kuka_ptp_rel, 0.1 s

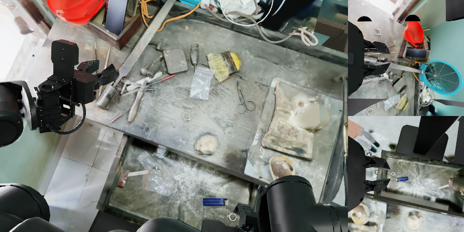R joints -77 -41 115 -146 -86 77 -30, 139 -146 25, 0 1 -100, 96 27 1, 37. L joints 63 60 34 -141 85 23 44, 352 365 103, 65 11 -75, 16 -99 0, 35. Camera 158 56 828, 21 10 -97, 43 -90 0

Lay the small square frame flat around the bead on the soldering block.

R: PTP_REL {A1 0.31, A2 0.21, A3 0.64, A4 0.53, A5 1.70, A6 -0.39, A7 0.63}
R: GRIP(37.1)
L: PTP_REL {A1 0.95, A2 -1.61, A3 1.25, A4 0.24, A5 -0.86, A6 -0.01, A7 -1.22}
L: GRIP(41.1)
